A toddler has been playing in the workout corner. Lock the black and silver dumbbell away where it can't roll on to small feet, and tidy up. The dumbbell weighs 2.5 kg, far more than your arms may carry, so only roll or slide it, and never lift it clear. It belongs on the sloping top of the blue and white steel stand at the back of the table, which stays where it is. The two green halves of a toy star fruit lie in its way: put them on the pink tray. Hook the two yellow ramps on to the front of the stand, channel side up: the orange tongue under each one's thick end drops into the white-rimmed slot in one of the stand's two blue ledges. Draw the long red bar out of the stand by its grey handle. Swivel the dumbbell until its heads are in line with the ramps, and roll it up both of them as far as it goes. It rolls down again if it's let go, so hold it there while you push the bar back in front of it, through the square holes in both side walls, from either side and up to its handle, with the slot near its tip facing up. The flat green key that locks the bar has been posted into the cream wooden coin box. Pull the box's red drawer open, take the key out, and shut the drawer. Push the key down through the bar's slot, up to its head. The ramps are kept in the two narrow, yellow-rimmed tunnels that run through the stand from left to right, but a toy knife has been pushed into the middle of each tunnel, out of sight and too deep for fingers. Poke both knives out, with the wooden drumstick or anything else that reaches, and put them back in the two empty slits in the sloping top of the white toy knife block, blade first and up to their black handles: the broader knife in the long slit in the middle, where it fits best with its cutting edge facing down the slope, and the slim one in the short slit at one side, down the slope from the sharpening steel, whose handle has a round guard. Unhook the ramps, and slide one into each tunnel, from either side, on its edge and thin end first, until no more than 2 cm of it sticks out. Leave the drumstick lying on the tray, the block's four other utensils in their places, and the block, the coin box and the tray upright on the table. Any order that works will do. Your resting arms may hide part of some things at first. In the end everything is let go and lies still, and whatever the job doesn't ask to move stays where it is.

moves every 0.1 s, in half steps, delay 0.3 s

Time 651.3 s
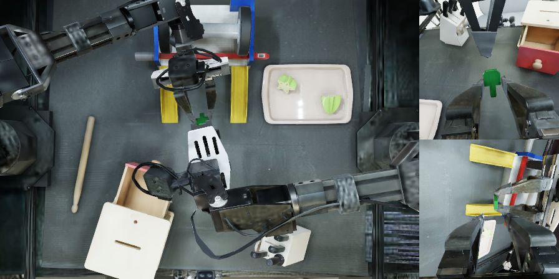C588 R500670261488584553481445582027 L499678266520544412402510483025

R499496501
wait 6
R500506506499500501495
R500512511500500503495
R501516516500500503500
R504520521499500501500
R506520523
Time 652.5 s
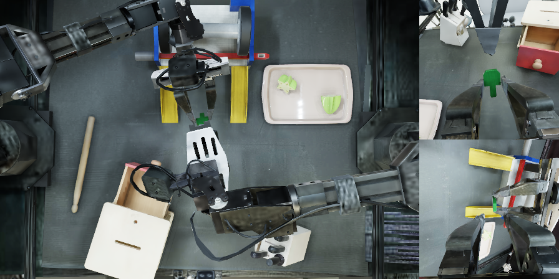C588 R498669260485583553482445581023 L499679266520544412402510483025

R506518523500500500500
R506516520
R506516517500500500500
R507512516
R507512516
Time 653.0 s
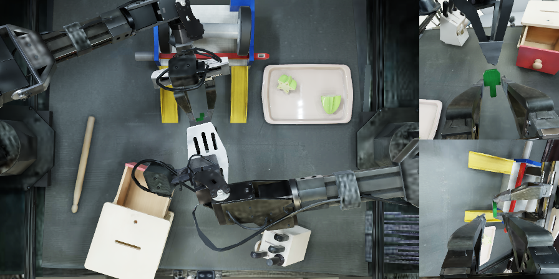C588 R498672263482583552481445581023 L499679266520544412402510483025

R507512516
R504512516
R506512514
R508516517
R506518517
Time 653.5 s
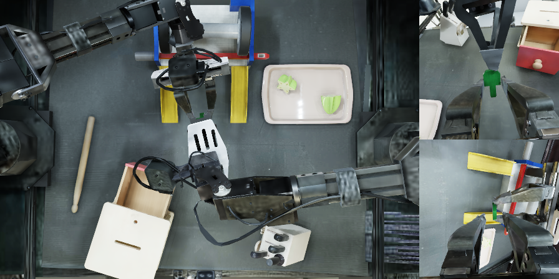C588 R498674264481583552482445581023 L499679266520544412402510483025

R504520516
R504520516
R507522516
R507524516
R507526516
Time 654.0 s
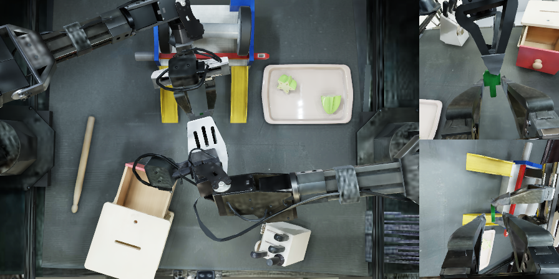C588 R497674265480583552482445581023 L499679266520544412402510483025

R507524513
R508522511
R508520511
R507522510
R507522510
